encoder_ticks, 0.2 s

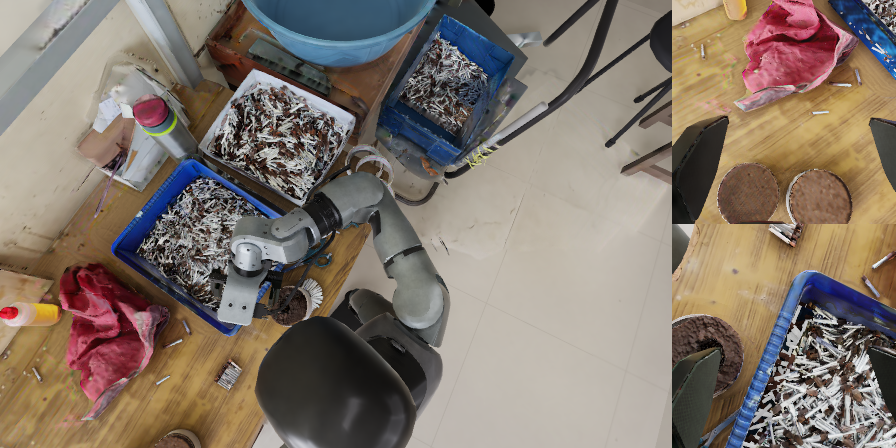R joints -90 -41 53 -17 22 44 73, 235 37 132, -12 50 -86, 86 49 16, 82. L joints 18 80 72 3 -27 60 -84, 215 364 205, 71 -34 -62, -40 -92 4, 82. Camera 92 -36 794, 16 -20 -97, -75 -66 1
1019,1577,2646,1860,2297,2552,2879,82,2248,2964,2872,2079,1738,2728,1098,82

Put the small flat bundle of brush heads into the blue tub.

930,1652,2711,1886,2245,2521,2912,82,2248,2964,2872,2079,1738,2728,1098,82
